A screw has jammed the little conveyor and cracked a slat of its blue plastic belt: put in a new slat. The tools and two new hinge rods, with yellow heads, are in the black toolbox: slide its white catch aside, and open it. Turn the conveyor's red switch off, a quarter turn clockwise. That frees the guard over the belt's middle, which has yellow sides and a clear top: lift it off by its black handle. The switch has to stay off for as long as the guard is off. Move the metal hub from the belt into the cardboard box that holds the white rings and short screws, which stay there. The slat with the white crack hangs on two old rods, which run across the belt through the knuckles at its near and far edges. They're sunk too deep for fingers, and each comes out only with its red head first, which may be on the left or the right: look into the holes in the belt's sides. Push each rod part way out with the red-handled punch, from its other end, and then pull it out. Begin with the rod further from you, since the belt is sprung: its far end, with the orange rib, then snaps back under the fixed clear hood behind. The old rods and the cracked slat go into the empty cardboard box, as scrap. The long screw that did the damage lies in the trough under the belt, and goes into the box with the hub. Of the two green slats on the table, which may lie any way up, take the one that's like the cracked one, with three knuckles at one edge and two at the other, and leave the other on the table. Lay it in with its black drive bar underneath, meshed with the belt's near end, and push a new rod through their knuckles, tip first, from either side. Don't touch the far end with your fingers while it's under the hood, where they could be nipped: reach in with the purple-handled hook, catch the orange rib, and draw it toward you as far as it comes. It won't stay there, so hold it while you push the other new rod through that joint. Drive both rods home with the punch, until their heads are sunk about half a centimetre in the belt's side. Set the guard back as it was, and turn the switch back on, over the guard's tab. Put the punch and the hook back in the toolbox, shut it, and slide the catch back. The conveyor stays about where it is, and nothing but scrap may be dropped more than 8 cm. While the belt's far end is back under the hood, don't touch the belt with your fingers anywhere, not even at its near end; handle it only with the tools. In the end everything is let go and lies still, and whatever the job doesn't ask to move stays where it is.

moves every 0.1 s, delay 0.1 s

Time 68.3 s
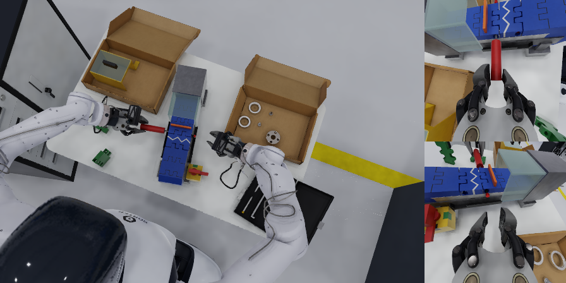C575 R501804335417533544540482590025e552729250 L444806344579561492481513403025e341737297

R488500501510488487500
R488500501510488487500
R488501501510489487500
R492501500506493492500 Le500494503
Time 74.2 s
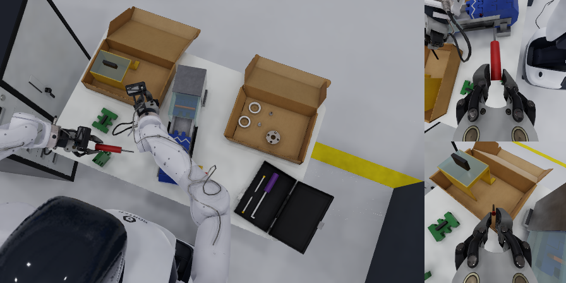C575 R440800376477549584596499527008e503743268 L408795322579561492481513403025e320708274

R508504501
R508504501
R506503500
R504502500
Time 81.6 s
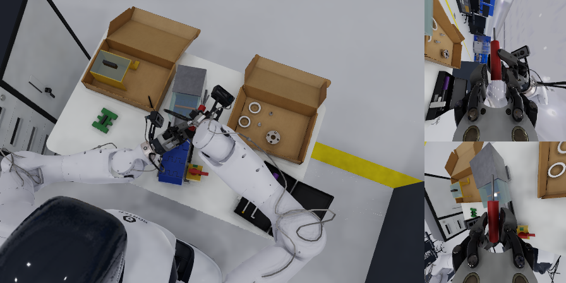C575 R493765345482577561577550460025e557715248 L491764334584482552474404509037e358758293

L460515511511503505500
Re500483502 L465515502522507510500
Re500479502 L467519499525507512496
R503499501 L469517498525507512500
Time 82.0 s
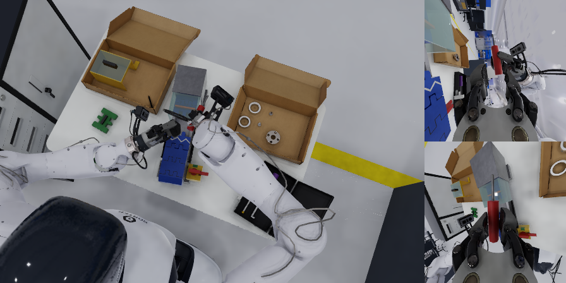C575 R493765345481577561576550460025e557713248 L477769336588480542482402490036e348752292

L469516497525507512495
L468515498526507512500
R504505494502489496490e504473495 L468517498526507512500
R508510489504479492490e507467489 L467518498525507512500e485489492
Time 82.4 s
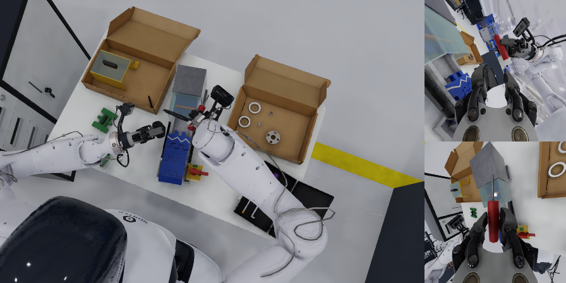C575 R492765345479577561578550463025e558710248 L464776333595482524495411455032e341745291

R519513486505477488490 L467519499525507512495e487491492
R517513486505476489490 L468520500525507512495
R515513485504476490490 L473521500525507512494
R515513485504477490490 L477522500525507511500
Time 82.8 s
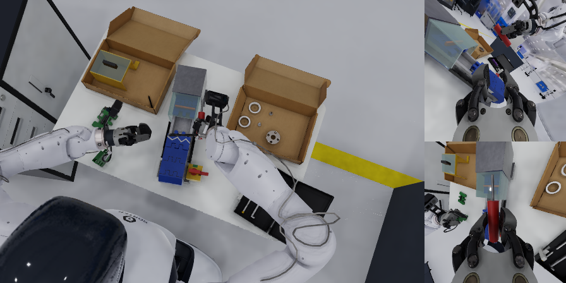C575 R495770339468576557592540498025e560701244 L452784331600494507501433426028e336741288

R515513486505477490490 L483522501526507511500
R515513486505476490490e506500490 L487523502526507511500
R515512486504476490490e505502491 L492524503525507511500
R514513486504477491490 L496527504525507511500
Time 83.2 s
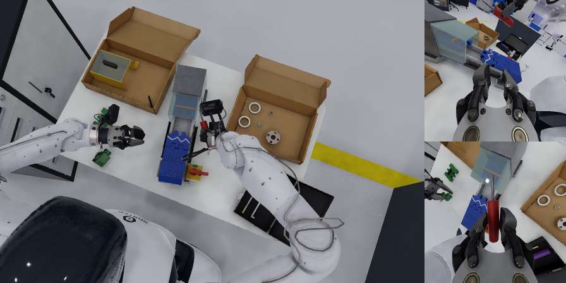C575 R499775333460577550590524536025e562699240 L446794330599510496499465406025e335740288

R514514485504477491490 L499528504526507511500
R515515483504476491490 L500530504526507511500
R516516483505476491490 L500517503514504506500
R516519483505477491490 L500504502503501501500
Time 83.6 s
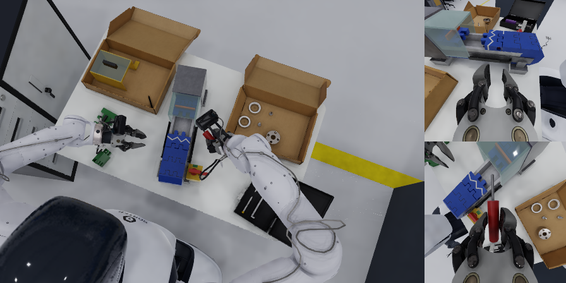C575 R503781327454580539573509568025e563700239 L445806331596527492492499400025e337742289

R514522484504477491490 L499500502
R511523486504476491490
R507524489503477492490e498512506
R505524491503477492490e497513508
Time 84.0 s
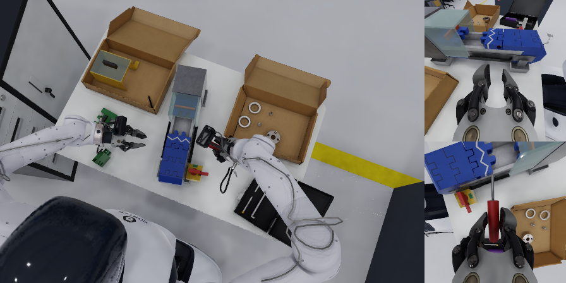C575 R508789321454584529545493589025e563702240 L445806331596528492492500400025e338742289

R501534495503480493490
R499545497502482494490
R488532497499490497490
R479512498498498500490
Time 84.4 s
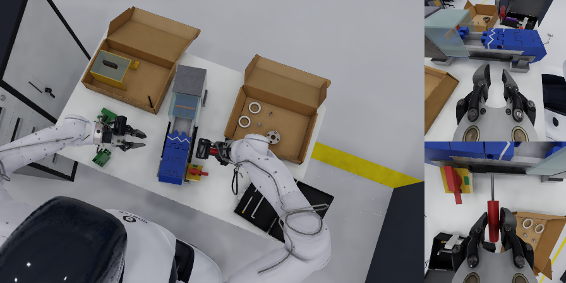C575 R508803320456587522518485597025e560708245 L445806331596528492492500400025e338742289

R483499500
R493499497
R500500497
R501500498
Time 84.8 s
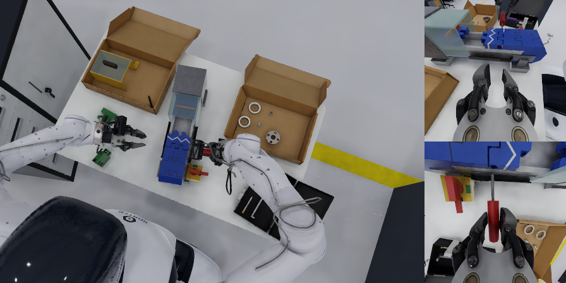C575 R503804321456587521516485597025e558709248 L445806331596528492492500400025e338742289

R501500497
R500500497
R500499498
hold
hold
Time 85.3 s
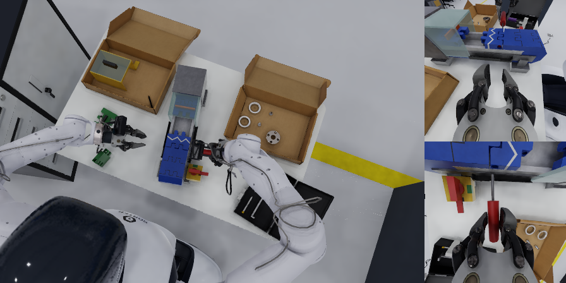C575 R503804320456587520517486598025e558709248 L445806331596528492492500400025e338742289

hold
hold
R496499501500502500490
R491497502500503501490
R489498502
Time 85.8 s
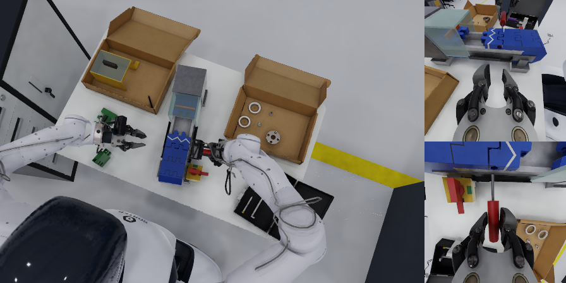C575 R503804320456587521519486597025e558709248 L445806331596528492492500400025e338742289

R489498503
R489499503
R489500503
R489500502
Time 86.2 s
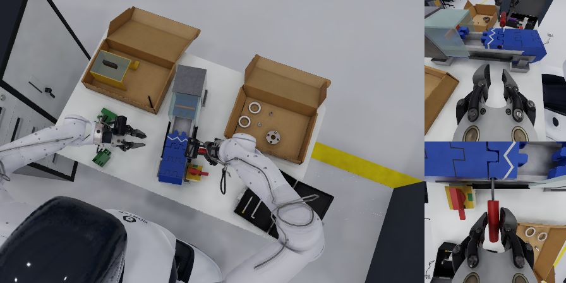C575 R499804321455587521519486597025e557709249 L445806331596528492492500400025e338742289

R489500502
R492500501
R493500501
R493499501
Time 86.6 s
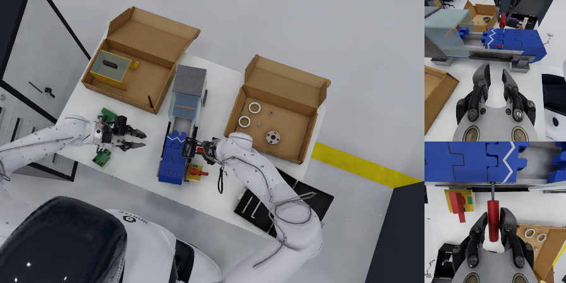C575 R497804322457588521520486597024e556709250 L445806331596528492492500400025e338742289

R493499501
R493498500
R493498500
R493498501
R493498501
R493498500
R493498500
R493498501
R493498501
R493498500
R501498499
R509498498
R508498498
R505498500
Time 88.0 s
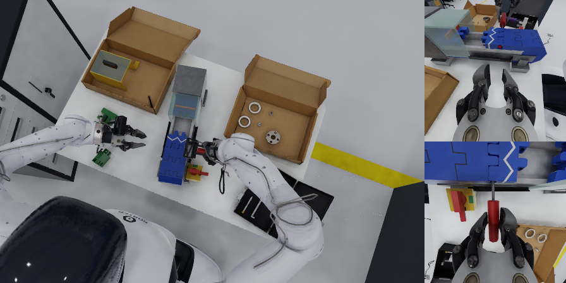C575 R498804321455587521519486597024e557709249 L445806331596528492492500400025e338742289

R497498501
R493499502
R490499503
R488499503
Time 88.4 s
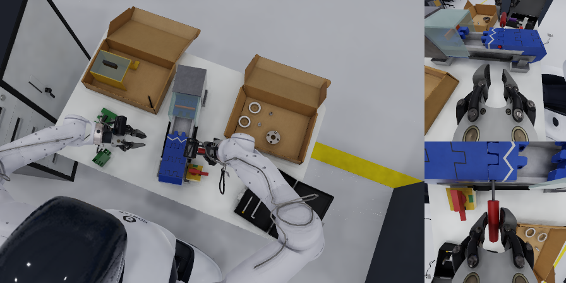C575 R498803321456587521520486597024e557709249 L445806331596528492492500400025e338742289

R492499502
R493498502
R493498501
R493498501
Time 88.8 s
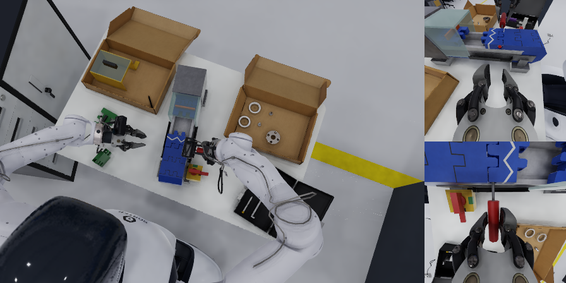C575 R497804321457588521520486597024e556709250 L445806331596528492492500400025e338742289

R493498501
R493498501
R493498501
R493498501
R493498501
R493498501
R493498501
R493498501
R493498501
R501498500
R509498499
R508500499
R506503501500499500490
R498503501
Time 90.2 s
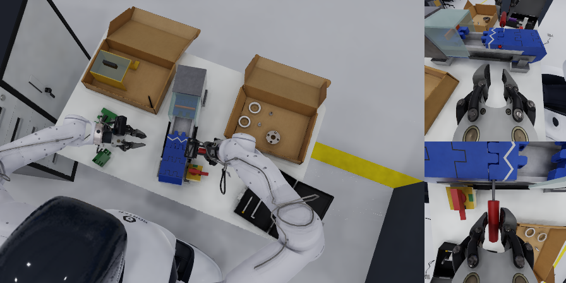C575 R499803321455587521519486597024e557709249 L445806331596528492492500400025e338742289

R494502502
R490501501
R489501502
R492501501
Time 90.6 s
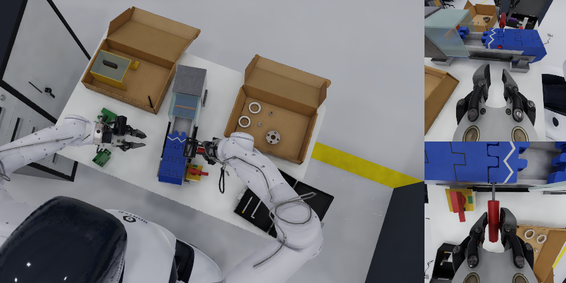C575 R497804322455587521518486597024e556709250 L445806331596528492492500400025e338742289

R495500501
hold
hold
hold
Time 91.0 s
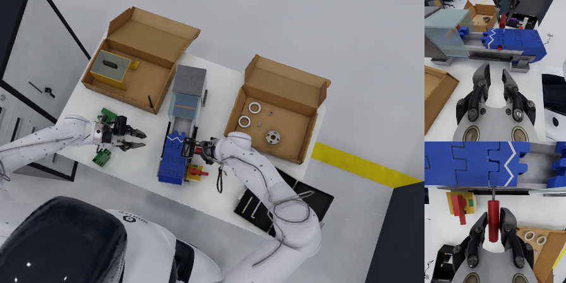C575 R496804322455587520518486597024e555709251 L445806331596528492492500400025e338742290

hold
R497500501 L510500498501503507500
R494500501 L519501496502506514500
R492500501 L527494494502508514500
R491500501 L526495495502508515500
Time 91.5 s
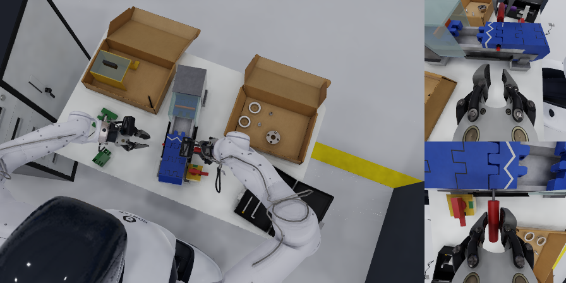C575 R494804322455587521518486597024e555710252 L449808331590541488487500401025e339741292

R494500501 L516496497502505508500
R498500500 L507494499
hold
hold
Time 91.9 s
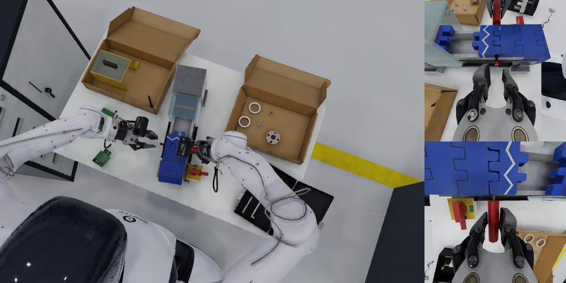C575 R492804322455587521518486597024e554710252 L454807330585550484481500402025e343742295

hold
L509499497
L519499495
L520497495
L513498497
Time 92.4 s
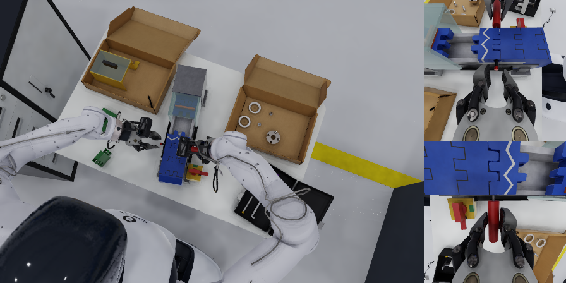C575 R492804322455587521518486597024e554710252 L458807329585550484481500402025e344743296

L506499499500500501475
L503499499500500501475
L502499500500500500486
L501499500500500499493
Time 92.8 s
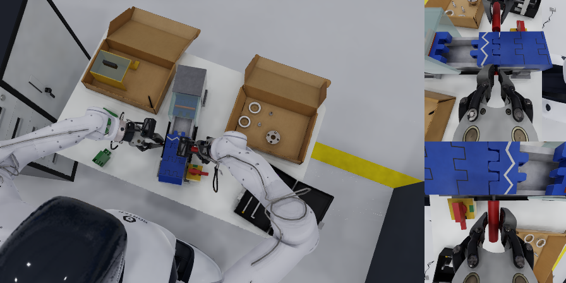C575 R492804322455587521518486597024e554710252 L460807328584551484481500402009e346743296

L501499500500500499493
L501499500500500499493
hold
hold
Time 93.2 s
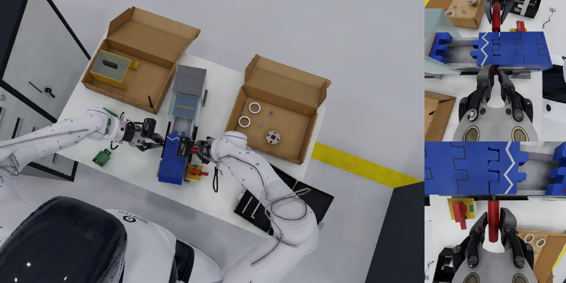C575 R492804322455587521518486597024e554710252 L460807328585551484481500402009e346743296

hold
hold
R512500498 L495499501
R524500496 L489499502
R533500495 L479500504
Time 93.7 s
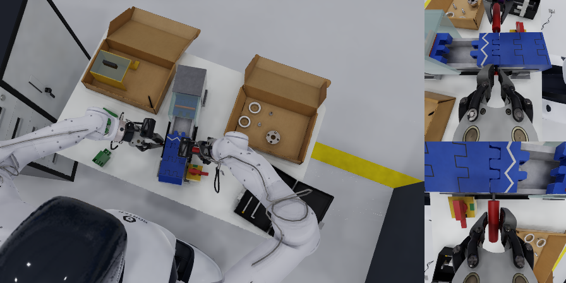C575 R495804322454587520517487598024e555710251 L459806328585550483481500402009e345743296

R534499496 L473501506
R521499498 L469502506
R509500501 L468502507
R501499501 L477502524499489505493
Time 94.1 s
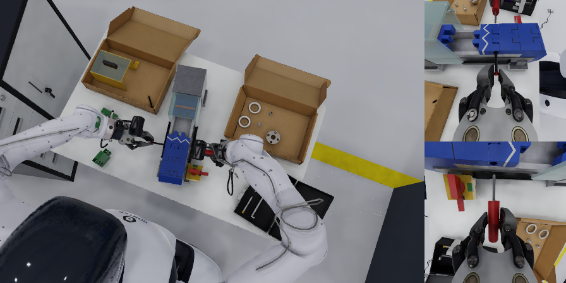C575 R504804320455587520518487597024e559709247 L450806330585549483480500402009e340740294

L486500541497478509493
L492496544497475509493
L492494545498475509493
L492494544498475509492
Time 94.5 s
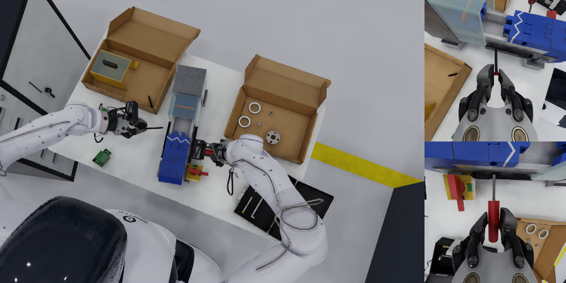C575 R504804320455587520518486597024e559709247 L443806346581558506511495401009e338737293

L493494545498474509493
L494496546497475509492
L494497548497475508493
L493506547498476508493
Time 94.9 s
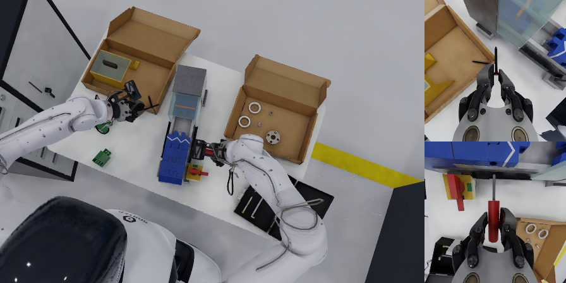C575 R505804320455587521518486597024e559709247 L440805364565569531548495413009e341738296

L493516542498478507492
L493532536498482506493
L491544535498484506493
L493531519499491504493
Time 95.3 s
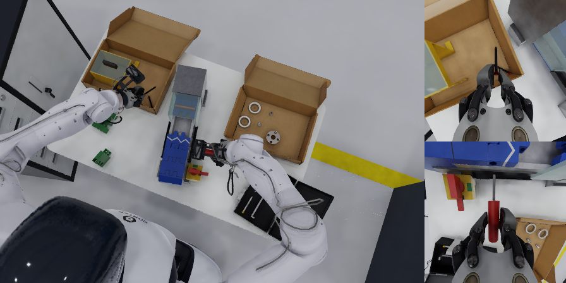C575 R505804320455587521518486597024e559709247 L438814381547575546572498431009e351743301

L495511506500498502493e507508499
L497501502e501504498
L497502500
L497502500
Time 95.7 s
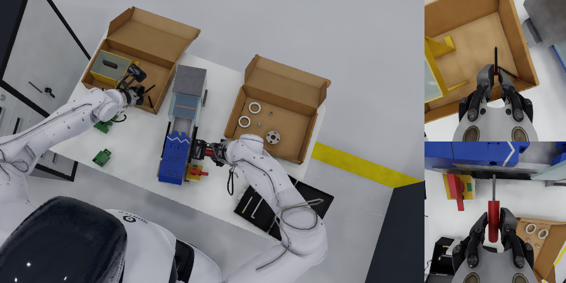C575 R505804320455587521518486597024e559709247 L437819384543576548575499434009e356746301

L497502500
L498501500
L498501500
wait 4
R513506493495510501490 L500500500500499500519
R526513486491519503490 L500500500500499500519
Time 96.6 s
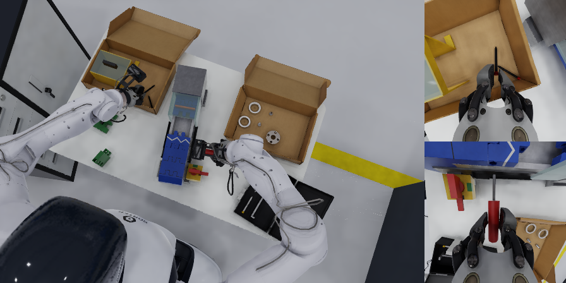C575 R505804320455587521520488597024e559709246 L436819384543577548575499434010e356746301

R528523484491519503490 L501500500500500500515
R521529486492515502490
R510538491495508501490 L498482495
R504545496498502501490 L495464491
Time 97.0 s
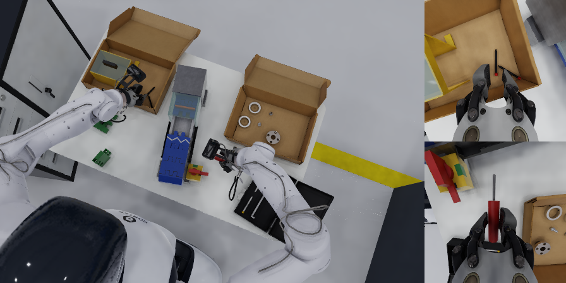C575 R514813316457588521542498591024e561713243 L436819383542577548575499434026e355746301

R498538496e492527506 L501460485503511504512
R498527496e495521502 L507468479505522509512
R498512500 L510478475506525512520
R497505500 L511482474507524512514
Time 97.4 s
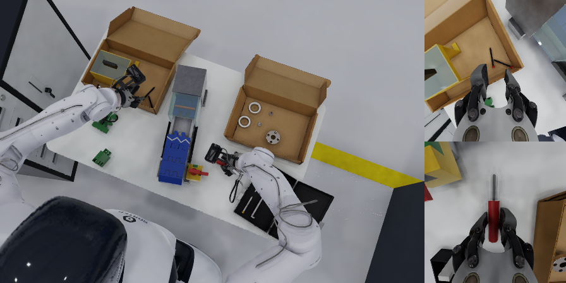C575 R516826314457588520543500590024e559720245 L436806376544579542561509421038e349740301

R498500501 L513484473506525512520
R498500500 L512485474506525512514
R498500501 L511485476506525511520
R498500501 L511486475506525511514
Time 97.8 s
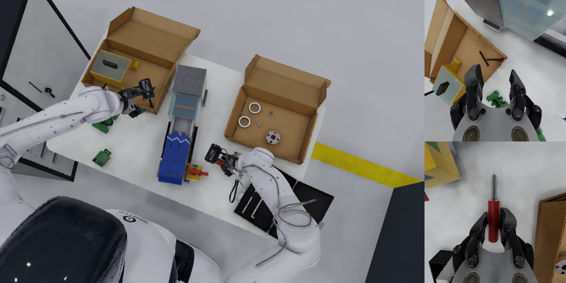C575 R515826315457588520543500590024e559721245 L440800366543584533526524406061e348735303

L511486475506524512520e504497504
L512486475506525512514e507498505
L515486476506525511520
L514488478506524511514
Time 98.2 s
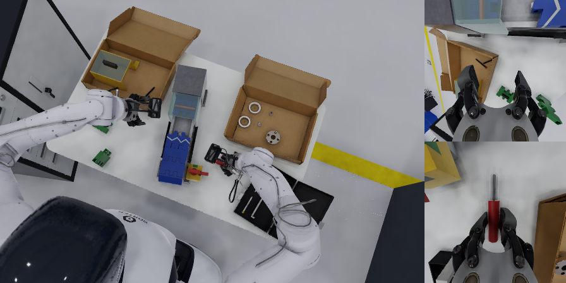C575 R515826315457588520543500590024e559721245 L444795356538589525487533406085e350733305

L515491478506525511520
L516492479506525511514
L516494480506525512510
L518495481506525512500
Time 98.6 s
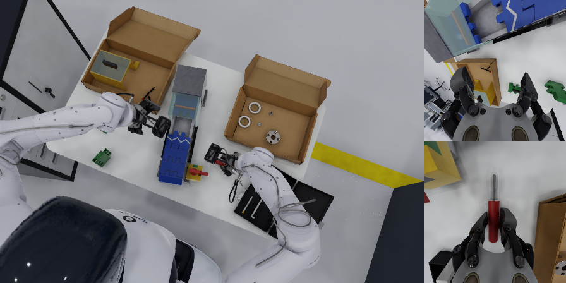C575 R515826315457588520543500590024e558721245 L450791348531593520449534421107e356731309

L518497482506525511500
L519498483506525511500e525483515
L519501485506524512500e530457520
L518502488507524513500
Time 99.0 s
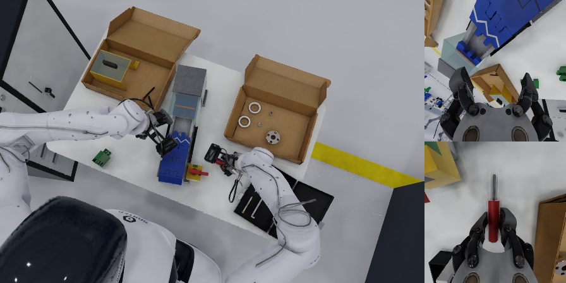C575 R515826315457588520543500590024e558721245 L458790340523596517420529448108e366726315

L516503491508525514500
L516504491507525513500e548440507
L516504493508524513500
L515504495508524513500
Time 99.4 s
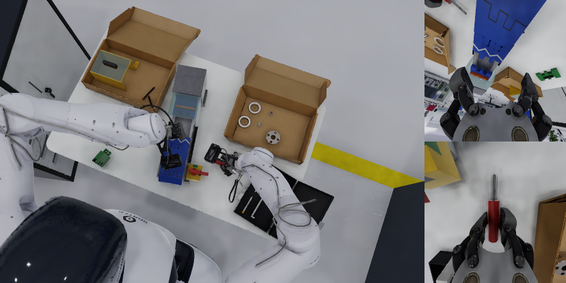C575 R515826315457588520543500590024e558721245 L467792334513597519403517483108e384704320

L517504491507524513500e554461489
L517503492508524513500e553466484
L509501498506514508500
L502500503502503503500
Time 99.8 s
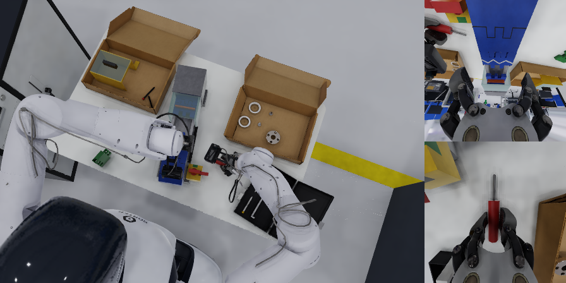C575 R515826315457588520543500590024e558721245 L475793329504597525401500517108e402691316

L499500504
hold
hold
hold
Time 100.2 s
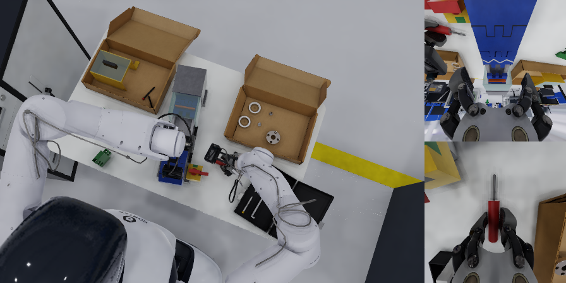C575 R515826315457588520543500590024e558721245 L475794330503597526402499518108e405691316

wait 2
L500509506
L500518512
L498525514
L498526513e516501495
L498522507e518496493
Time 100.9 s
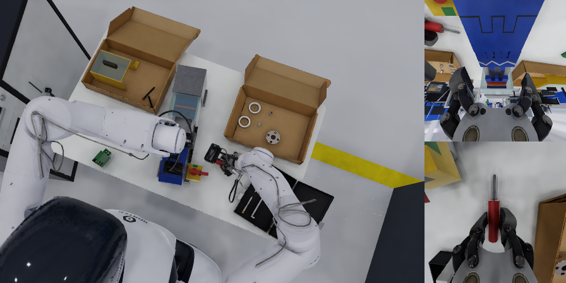C575 R515826315457588520543500590024e558721245 L475800334504597526402499518108e407693316

L496516506
L498516503
L499518499e513503496
L499512498500500500466e511498495
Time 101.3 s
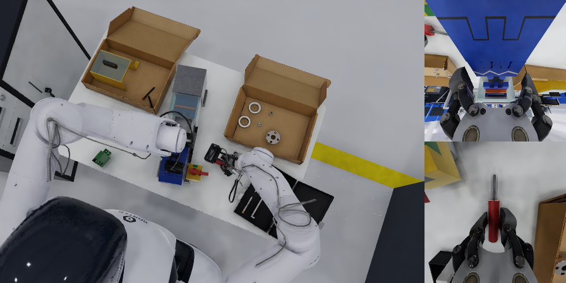C575 R515826315457588520543500590024e558721245 L475807336504597526402499518108e411694314

L498503502501500500466
L500500502500500500476
L499500500500500500480
L499500501500500500480
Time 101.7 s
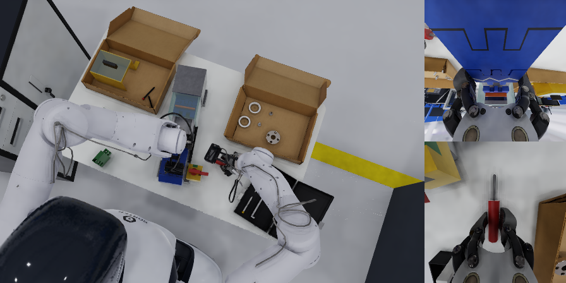C575 R515826315457588520543500590024e558721245 L475809336504596526402499518096e414693313

L499500499500500500480
hold
hold
hold
